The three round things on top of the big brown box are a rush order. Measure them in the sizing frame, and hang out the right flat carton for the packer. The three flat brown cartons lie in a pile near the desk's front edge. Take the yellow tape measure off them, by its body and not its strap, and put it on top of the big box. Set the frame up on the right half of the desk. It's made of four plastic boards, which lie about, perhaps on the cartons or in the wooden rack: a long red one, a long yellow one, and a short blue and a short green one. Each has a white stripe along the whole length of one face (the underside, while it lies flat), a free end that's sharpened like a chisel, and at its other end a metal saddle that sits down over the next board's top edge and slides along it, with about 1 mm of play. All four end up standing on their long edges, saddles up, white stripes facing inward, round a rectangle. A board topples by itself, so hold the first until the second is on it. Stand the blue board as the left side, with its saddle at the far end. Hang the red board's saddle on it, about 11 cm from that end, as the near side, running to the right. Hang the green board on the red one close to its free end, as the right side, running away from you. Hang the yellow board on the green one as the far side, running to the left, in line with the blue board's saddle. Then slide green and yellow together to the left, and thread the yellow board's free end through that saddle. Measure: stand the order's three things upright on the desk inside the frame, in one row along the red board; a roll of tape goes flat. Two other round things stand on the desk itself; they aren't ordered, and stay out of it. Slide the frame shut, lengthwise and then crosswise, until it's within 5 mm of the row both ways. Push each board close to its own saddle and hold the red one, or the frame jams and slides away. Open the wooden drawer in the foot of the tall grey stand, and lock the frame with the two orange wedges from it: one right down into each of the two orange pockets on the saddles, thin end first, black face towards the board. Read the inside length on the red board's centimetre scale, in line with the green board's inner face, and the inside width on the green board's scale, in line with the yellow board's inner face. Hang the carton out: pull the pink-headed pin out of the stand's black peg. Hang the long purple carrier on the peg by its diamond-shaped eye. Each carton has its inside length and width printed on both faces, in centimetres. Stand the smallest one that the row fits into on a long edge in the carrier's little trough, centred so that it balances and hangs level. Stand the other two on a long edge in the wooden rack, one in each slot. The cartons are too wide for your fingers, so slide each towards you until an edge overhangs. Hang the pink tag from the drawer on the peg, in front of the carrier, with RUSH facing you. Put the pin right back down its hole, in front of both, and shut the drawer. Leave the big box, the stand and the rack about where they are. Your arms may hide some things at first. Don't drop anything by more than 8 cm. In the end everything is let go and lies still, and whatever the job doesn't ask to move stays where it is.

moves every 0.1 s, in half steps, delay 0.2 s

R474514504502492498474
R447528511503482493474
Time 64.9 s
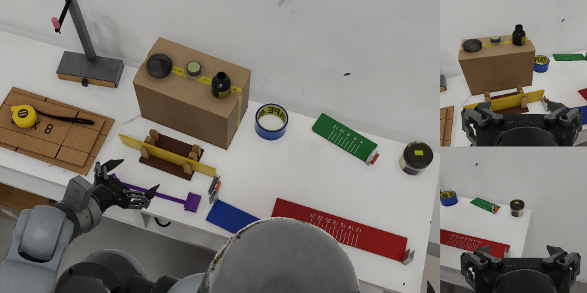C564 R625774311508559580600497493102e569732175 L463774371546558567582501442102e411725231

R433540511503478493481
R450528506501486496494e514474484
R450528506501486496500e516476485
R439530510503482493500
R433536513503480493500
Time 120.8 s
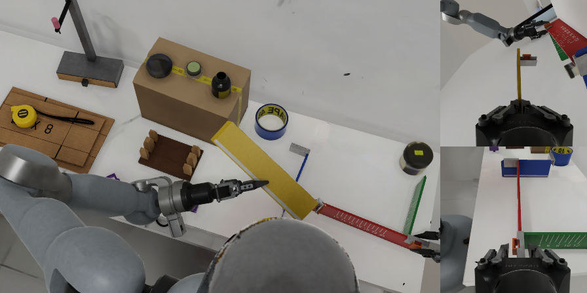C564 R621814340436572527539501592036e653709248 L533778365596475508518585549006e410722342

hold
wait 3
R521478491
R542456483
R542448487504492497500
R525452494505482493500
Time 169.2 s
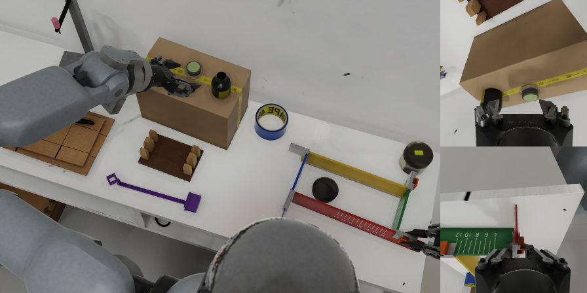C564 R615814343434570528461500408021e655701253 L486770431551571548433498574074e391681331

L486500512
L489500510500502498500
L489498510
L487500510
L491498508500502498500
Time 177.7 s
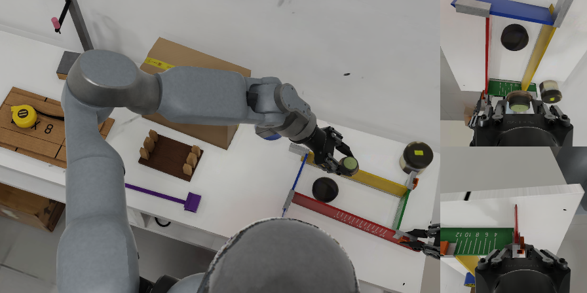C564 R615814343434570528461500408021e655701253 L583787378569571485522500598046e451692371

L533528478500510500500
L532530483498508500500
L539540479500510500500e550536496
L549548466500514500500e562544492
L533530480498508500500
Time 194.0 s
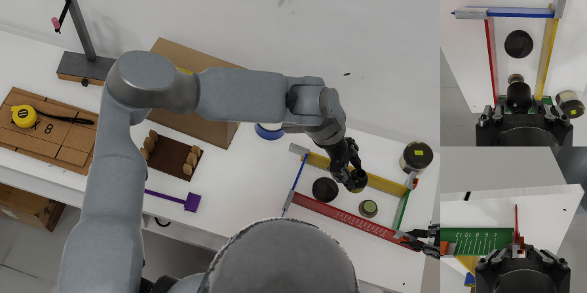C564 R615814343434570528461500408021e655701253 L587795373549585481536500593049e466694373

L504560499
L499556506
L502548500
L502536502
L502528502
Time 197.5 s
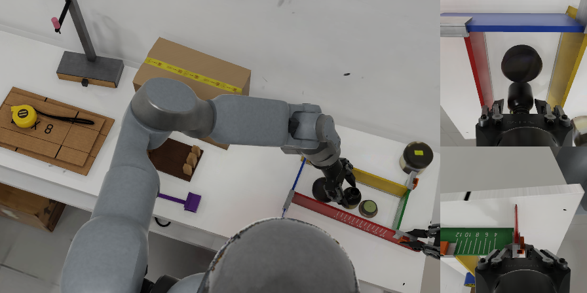C564 R615814343434570528461500408021e655701253 L588818372548585479538501593057e473708370

L488428502500498498483
L483414507500496498483
L487442504500480498487
L495474497498466498500
L483502481494464501500
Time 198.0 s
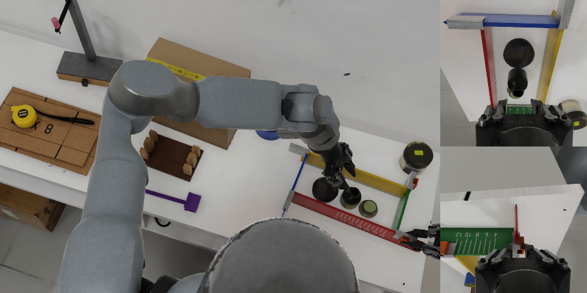C564 R615814343434570528461500408021e655701253 L585801375550585482533500594042e464700372

L477506482494464501500
L469508483494464503500e460514492
L462512480494464503500e465506494
L457512483495464505500
L454514481493464505500
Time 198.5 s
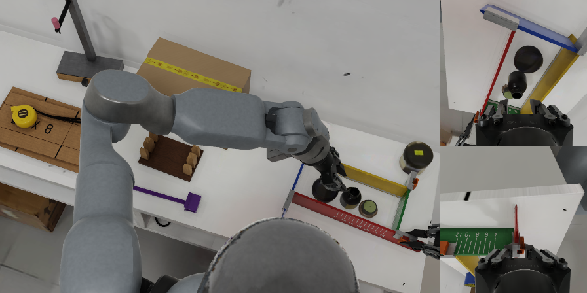C564 R615814343434570528461500408021e655701253 L581801373553585495502504600040e454704370

L460508480493464505500e475506494
L463504482493464505500e486492500
L466498487495466507500
L466498489495464509500
L472494488493464509500
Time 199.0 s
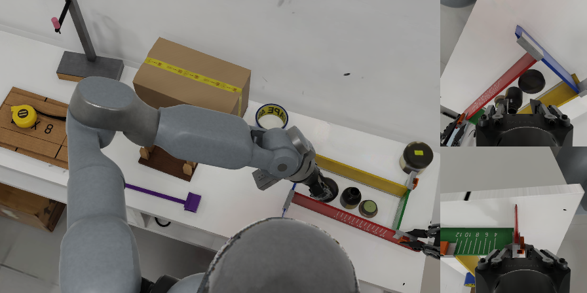C564 R615814343434570528461500408021e655701253 L569803370547588510465509593040e447707368

L474492490493466507500e511492504
L476490492495466507500e517490507
L472492492496464511500
L469494487494464511500
L467496487496466511500
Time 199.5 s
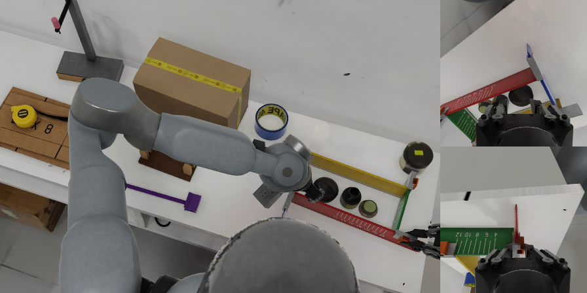C564 R615814343434570528461500408021e655701253 L561802369534592519435509575040e448708368

L464498488496468511500
L469500485495472509500
L472500490497478509500
L478502489499484506500
L483500493499486504500
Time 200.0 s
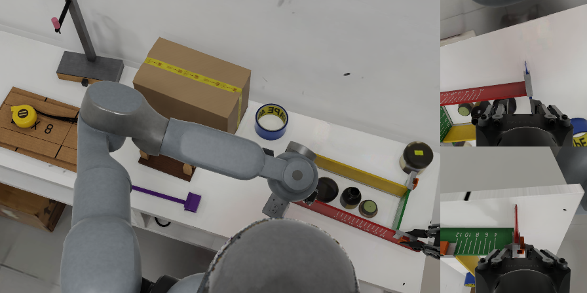C564 R615814343434570528461500408021e655701253 L552802366519595523415504552040e452710368

L485502492499488504500e511478508
L487500496499490504500e514470510
L488498498501492504500
L486500498500492502500
L487502494498492502500
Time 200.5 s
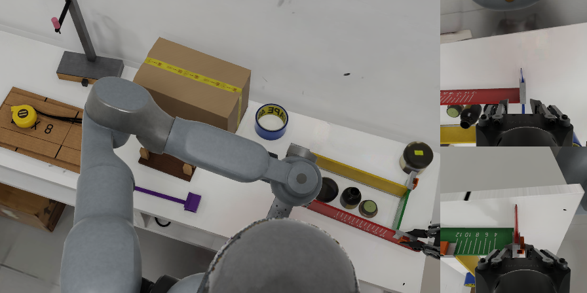C564 R615814343434570528461500408021e655701253 L548802365513596524409502542040e455708369

L487502494499494504500e512468510
L494500499e512468510
L499496506
hold
hold
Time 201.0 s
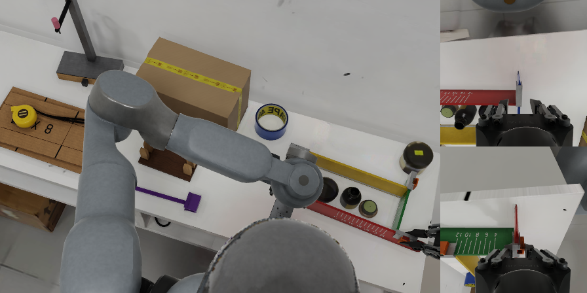C564 R615814343434570528461500408021e655701253 L546802364510597524407500538040e456704370

hold
L501520506
L501534508
L501540506500502500500
L500524502e509492503
L500518502e511486504
L503516508
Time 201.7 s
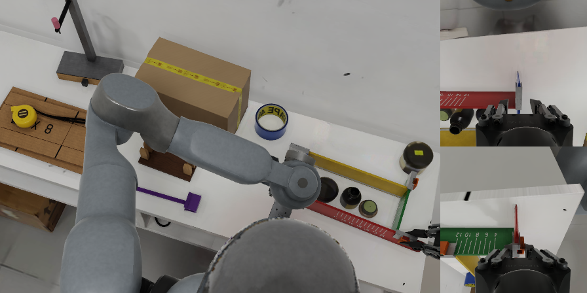C564 R615814343434570528461500408021e655701253 L546808365510596524408500538040e457706370

L501518506
L501516504
L502516500
L502514502
L500510500e509492503
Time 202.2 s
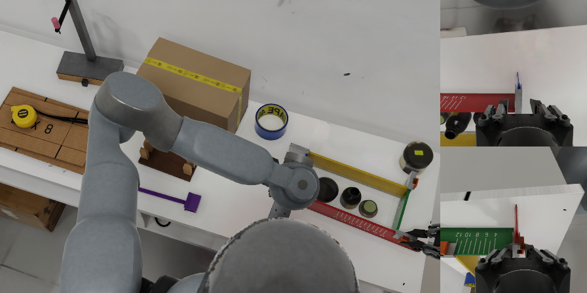C564 R615814343434570528461500408021e655701253 L547812367510596525408500538040e459705370

L500510500e509490503
L503510504
L502506502
hold
L500502498498500500460
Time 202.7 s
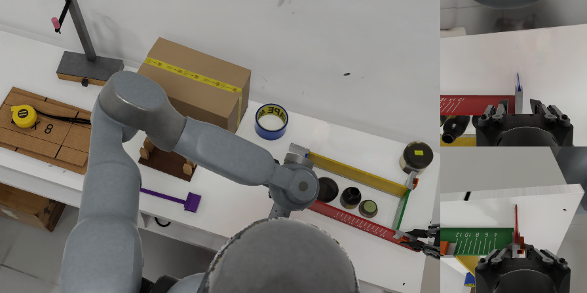C564 R615814343434570528461500408021e655701253 L547814367510596525408500538040e460705371

L500502498498500500460
L502502498500500500471
L500500498500500500488
L500500498500500500488
L502500498500500500488
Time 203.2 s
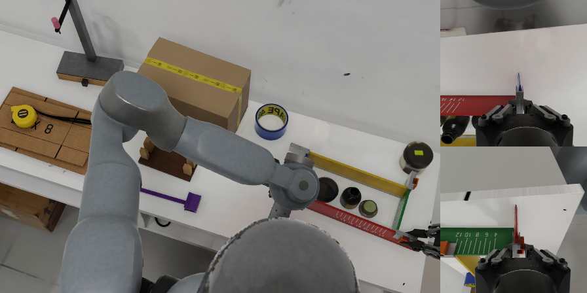C564 R615814343434570528461500408021e655701253 L547815367510597524408500538013e460705371

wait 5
R498500502
R494500503
R491500506
R487500506
R488500504
R487500504
R485500507
R483500507
R487500504
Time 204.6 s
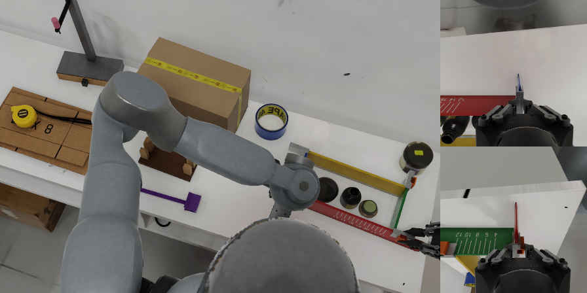C564 R614814344435570528460500408021e655701253 L547815367510596524408500538013e460705371

R488500504
R487500504
R483500507
R487500504
R487500504
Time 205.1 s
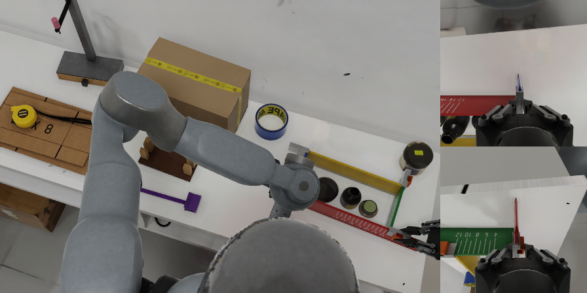C564 R611814345435570528460500408021e654701254 L547815367510596524408500538013e460705371

R487500504
R485500507
R488500504
R488500504
R487500504
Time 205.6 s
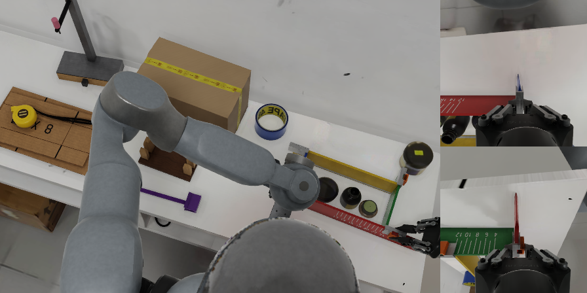C564 R609814346434570528460500408021e654702255 L547815367510597524408500538013e460705371

R483500507
R487500504
R487500504
R487500504
R485500507
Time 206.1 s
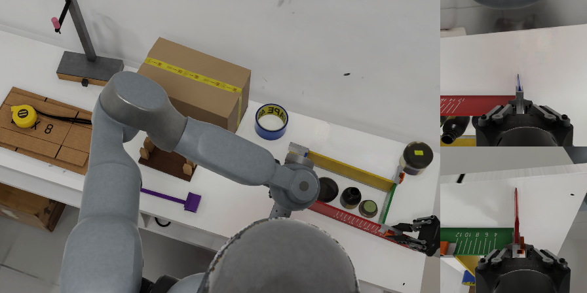C564 R607814346434570528460500408021e654702255 L547815367510597524408500538013e460705371

R487500504
R487500504
R487500504
R483500507
R487500504
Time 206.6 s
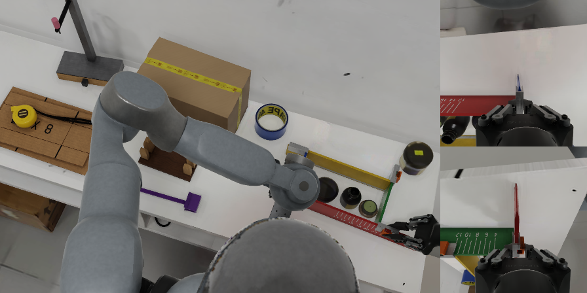C564 R605814347435570528460500408021e654702256 L547815367510597524408500538013e460705371

R487500504
R487500504
R483500507
R487500504
R487500504
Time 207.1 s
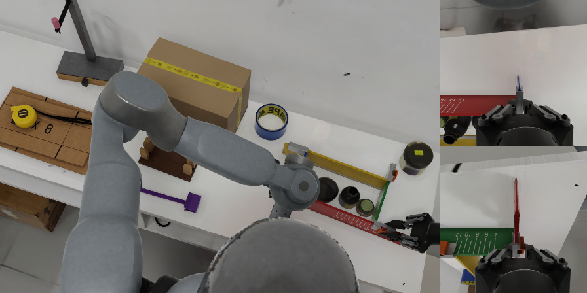C564 R603814348435570528460500408021e654702257 L547815367510597524408500538013e460705371

R487500504
R483500505
R487500504
R487500504
R485500505
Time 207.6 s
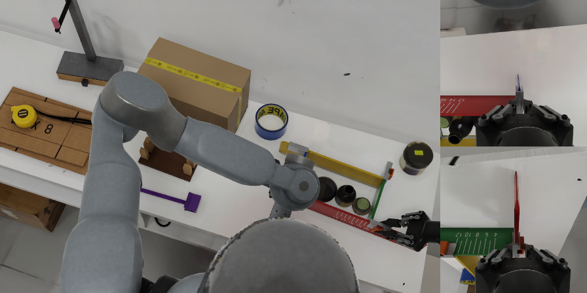C564 R600814349435570528460500408021e654703258 L547815367510597524408500538013e460705371

R483500507
R487500504
R487500504
R485500505
R483500505
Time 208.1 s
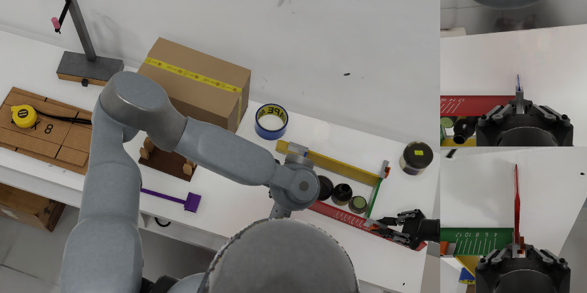C564 R598814350435570528460500408021e654703258 L547815367510597524408500538013e460705371

R487500504
R487500504
R485500505e498512500
R483500505e498512500
R487500504
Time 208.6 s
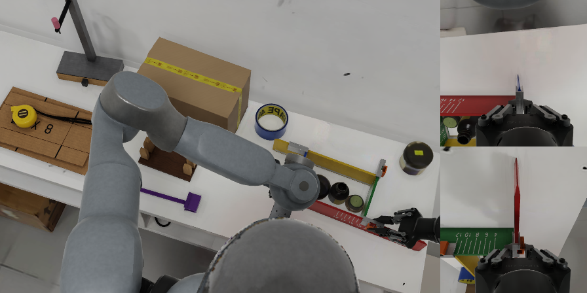C564 R596814351435570528460500408021e654703259 L547815367510597524408500538013e460705371

R488500504
R488500504
R487500504
R487500504
R490500502
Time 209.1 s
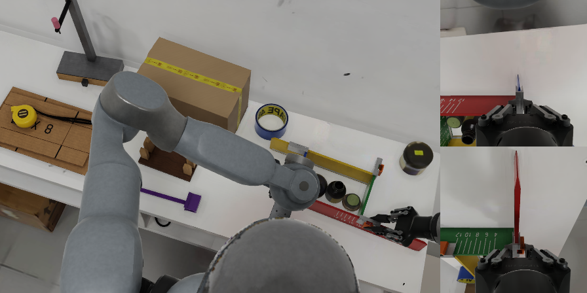C564 R595814352435570528460500408021e653705259 L547815367510597524408500538013e460705371

R492500501
R494500501
R494500501
R494500501
R494500501
R496500501
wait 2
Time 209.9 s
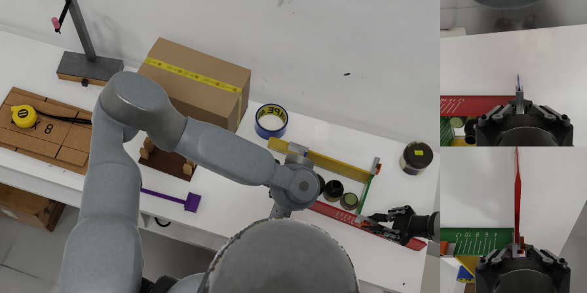C564 R593814352434570528461500408021e653705260 L547815367510597524408500538013e460705371

hold
R500500500500498500520
R500500500500498500520
R500500500500498500517
R504500499500500500506
R504500499
R504500499
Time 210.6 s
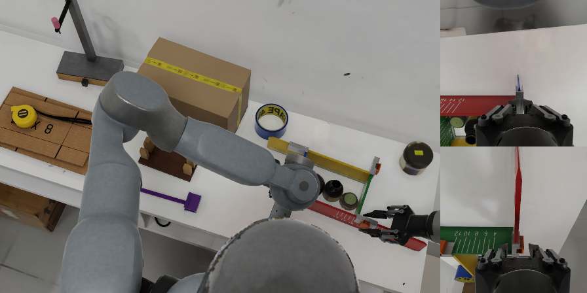C564 R592814352434570527462500408039e653705260 L547815367510597524408500538013e460705371

R504500499
R504500499
R504500499
R523478492
R544456483
R545452491502518498500
R532460495500532498500
R509474494498536500500
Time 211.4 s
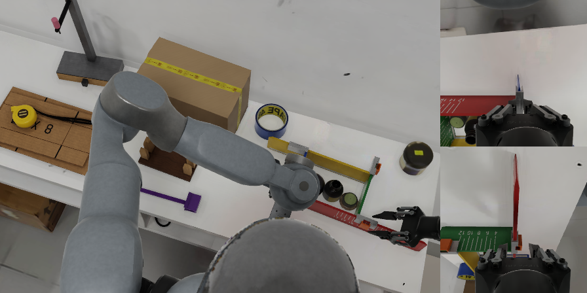C564 R598809351435570529459500409039e654702256 L547815367510597524408500538013e460705371

R505480507500536502500
R496486515500536502500
R496490523498538502500
R489490532498538502500
R488494536500536500500
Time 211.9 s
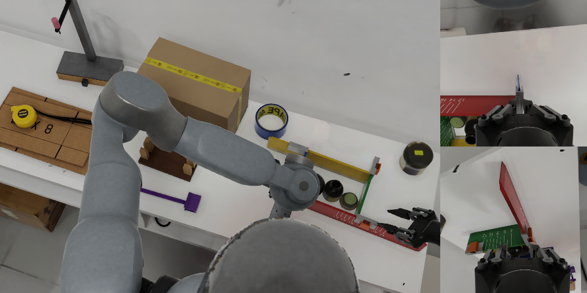C564 R603804353449570549431500428039e655698244 L547815367510597524408500538013e460705371

R486496539500536500500
R484498539500536500500e496528511
R488498538500536500500e494534513
R487500534500536502500
R491502530498536500500
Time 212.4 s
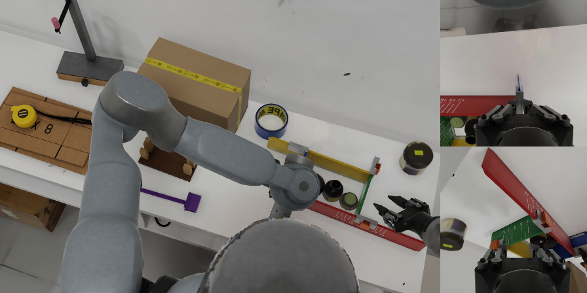C564 R603803364470571564410500457039e654702245 L547815367510597524408500538013e460705371

R492502528498536500500
R490500528500536500500
R492504526500536502500
R490504526500536502500
R494506525500536502500
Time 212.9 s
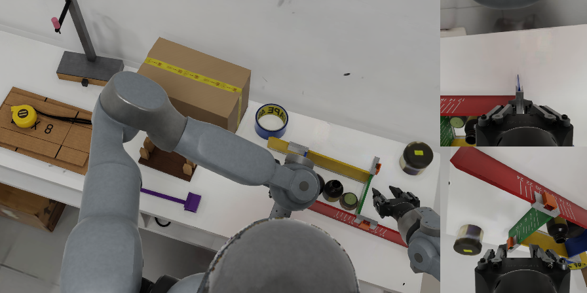C564 R604803372494571570400501491039e652710252 L547815367510597524408500538013e460705371

R490504526500534502500
R494506525500528500500
R492504524502522500500e475546531
R497506517502518500500e477540522
R496506513500516502500
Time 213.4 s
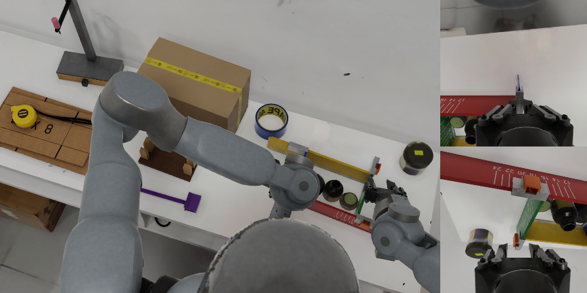C564 R603804378515571569402500521039e647720262 L547815367510597524408500538013e460705371

R498504512500514502500
R498502514500514500500
R498506512500514500500
R496504511500510500500
R497504505
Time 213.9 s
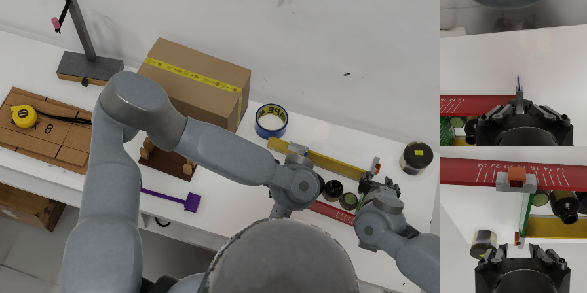C564 R603805381525570567406500535039e643727268 L547815367510597524408500538013e460705371

hold
hold
hold
R504514512
R508526521500502500500
R508530523
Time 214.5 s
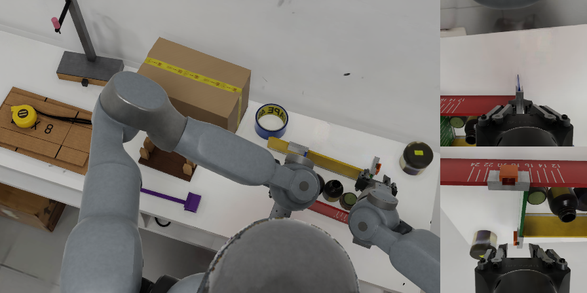C564 R603806382527570566407500538039e641729270 L547815367510597524408500538013e460705371

R504518513
R504514510
R504516512
R504516512
R504514510
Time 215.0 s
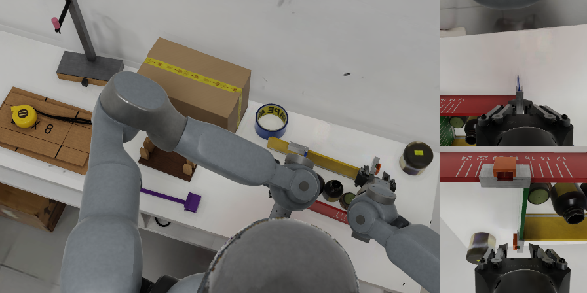C564 R604810386527570565408500539039e639731273 L547815367510597524408500538013e460705371

R501512508
R501510508
R501506504
R501508504
R501510506
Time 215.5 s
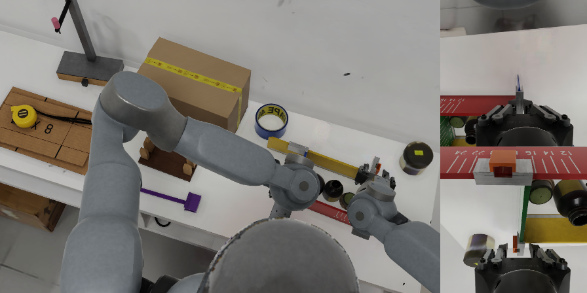C564 R605813389527570565408500539039e638732274 L547815367510597524408500538013e460705371

R501508504
R500504500
hold
R498504498500500500460
R498504498500500500460
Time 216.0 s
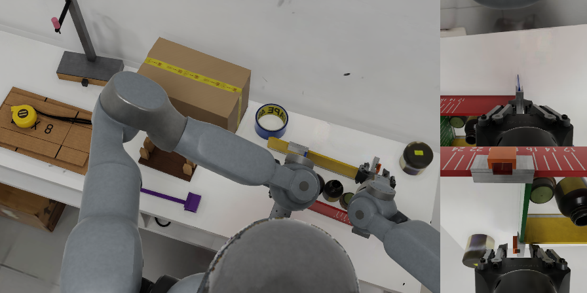C564 R606814390528570566408500539039e638732275 L547815367510597524408500538013e460705371

R498504498500500500472
R500502498500498500480
R500502498500498500480
R500502498500500500480
R498504498
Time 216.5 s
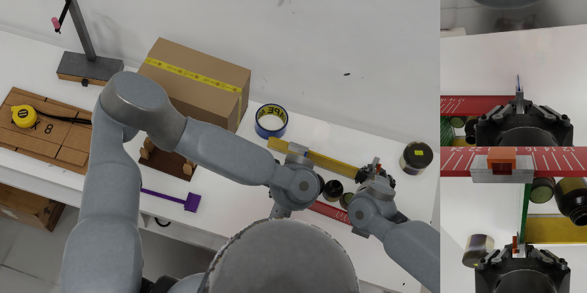C564 R606814390527570566408499539021e638732275 L547815367510597524408500538013e460705371

R498504498
R498502498
R497502496
R497502496
R500504498
R500504498
R498502498
hold
R500504498
R500504498
R498502498
R498502498
R500502498
R500502498
R498502498
R498504498
R498504498
R500502498
hold
R498504498
R498502498
hold
R500504498
R498504498
R497502496
R497502496
R496502490
R494502487
R493502485
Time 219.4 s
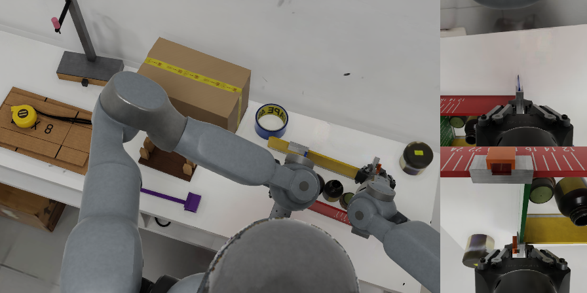C564 R606814390528570566408499539021e638732274 L547815367510597524408500538013e460705371

R494502491
R494502491
R494502489
R491502485
R494502489
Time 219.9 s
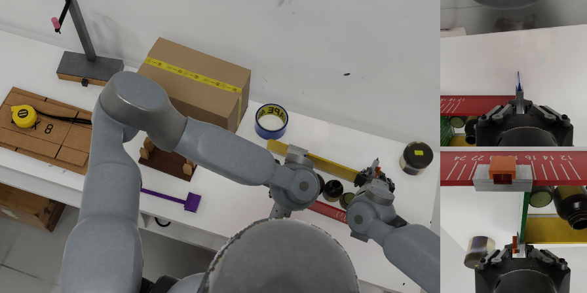C564 R605814388528570566408499539021e638732273 L547815367510597524408500538013e460705371

R494502489
R494502489
R492502487
R494502489
R494502489
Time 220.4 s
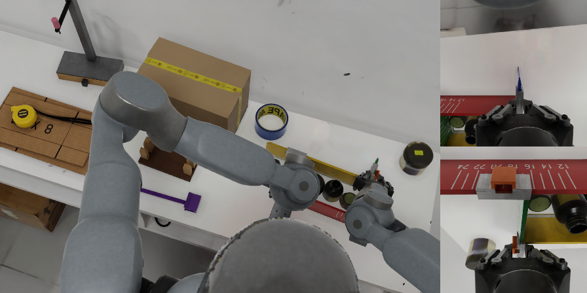C564 R604814385528570566408499539021e638732272 L547815367510597524408500538013e460705371

R494502487
R491502485
R494502491
R494502491
R494502487
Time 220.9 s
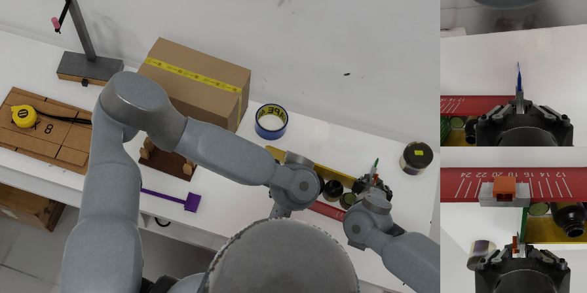C564 R603814383528570566408499539021e639732271 L547815367510597524408500538013e460705371

R491502485
R494502491
R494502491
R494502487
R491502485
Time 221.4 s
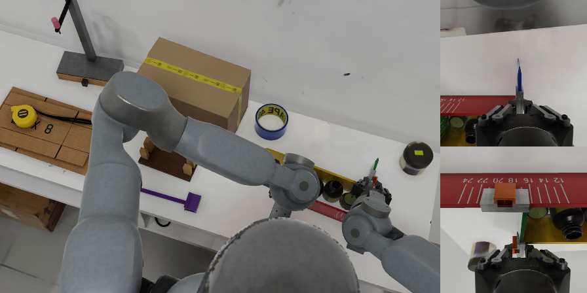C564 R602814381528570566408499539021e639732270 L547815367510597524408500538013e460705371

R492502489
R492502491
R494502491
R494502491
R494502491
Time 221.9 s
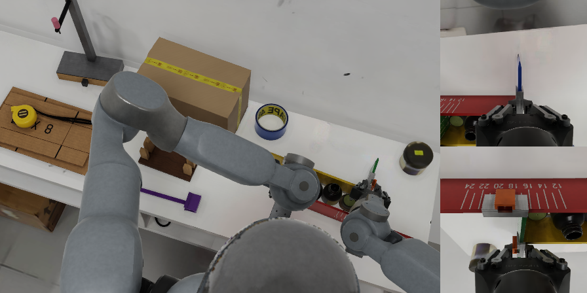C564 R601814379528570566408499539021e639733269 L547815367510597524408500538013e460705371

R495502493
R495502495
R497502496
R497502496
R497502496
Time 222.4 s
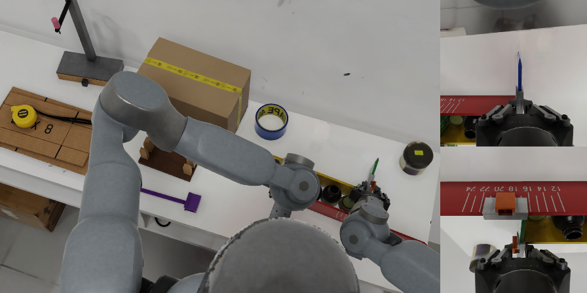C564 R601814378528570566408499539021e639733269 L547815367510597524408500538013e460705371

R498502498
R498502498
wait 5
R498502498500502500520 L500500500500500500528
R498502498500502500520 L500500500500500500528
R498502498498500500517 L498500500500500500524
R502500500498500500506 L498500502500500500507
hold
hold
hold
